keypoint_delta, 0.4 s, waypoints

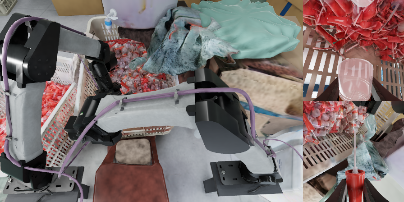R -55 417 304, 23 35 91, -53 -74 42, 18. L -136 556 351, 30 84 -44, 84 -1 55, 29. Camera 912, 3 82 56, 100 -3 0

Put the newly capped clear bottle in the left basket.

R500500500491487507509513493 L490466501499494495554492519
